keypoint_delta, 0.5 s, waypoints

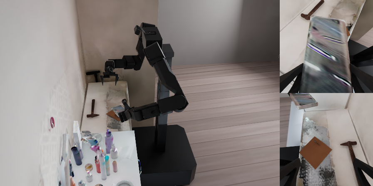R -246 1055 1670, 0 64 -77, -100 0 0, 99. L -103 1101 1333, -38 66 65, 84 -5 54, 82. Base. Camera 1292, 0 56 83, 100 0 0

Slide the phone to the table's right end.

R500500500504500500495500500 L367506643569502480580496572 B500500500
